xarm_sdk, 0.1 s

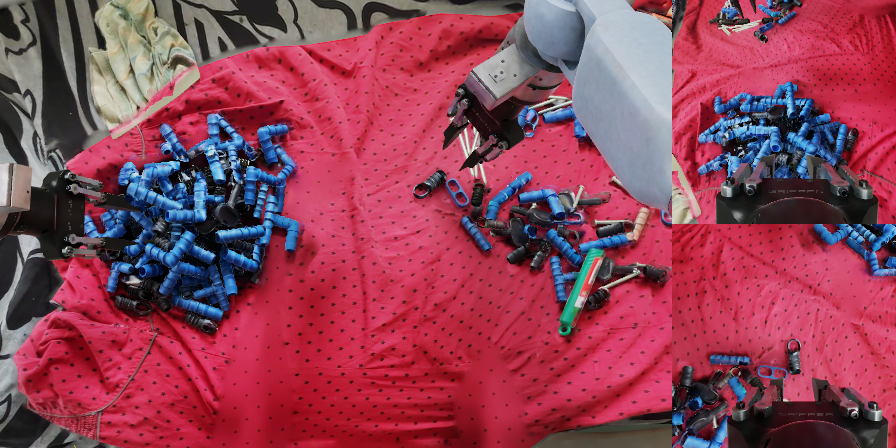R 647 -126 57, -6 27 -96, 82 56 11, 31. L 549 255 123, 15 -56 -82, -98 4 -21, 36. Camera 179 44 1107, 34 -2 -94, -5 -100 0
right.set_servo_cartesian([647.0, -126.4, 57.0, 173.6, -15.0, 126.0])
right.set_gripper_position(258)
left.set_servo_cartesian([548.5, 255.1, 122.8, -165.8, -32.6, -100.1])
left.set_gripper_position(292)

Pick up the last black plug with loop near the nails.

right.set_servo_cartesian([647.0, -126.2, 57.0, 173.6, -15.1, 125.9])
right.set_gripper_position(252)
left.set_servo_cartesian([550.1, 255.0, 124.4, -165.5, -32.6, -100.1])
left.set_gripper_position(293)
